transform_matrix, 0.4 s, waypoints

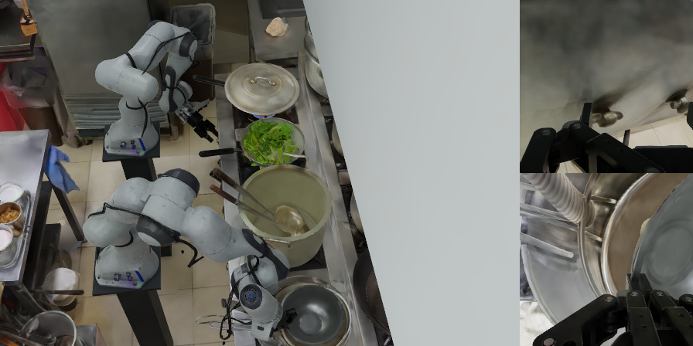R 490 -581 146, 33 9 -94, 90 27 34, 5. L 312 518 -125, 68 -59 -44, -36 -78 50, 88. Camera 321 -1318 1968, 7 61 -79, 99 -11 0
right matrix: -0.282 0.902 0.328 0.490 0.959 0.269 0.086 -0.581 -0.011 0.339 -0.941 0.146; gripper: 0.005
left matrix: 0.642 -0.361 0.676 0.312 0.182 -0.785 -0.592 0.518 0.745 0.503 -0.438 -0.125; gripper: 0.088

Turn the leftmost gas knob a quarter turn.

right matrix: -0.274 0.893 0.358 0.504 0.962 0.252 0.107 -0.579 0.005 0.373 -0.928 0.131; gripper: 0.000
left matrix: 0.639 -0.359 0.680 0.312 0.188 -0.785 -0.590 0.500 0.746 0.505 -0.434 -0.152
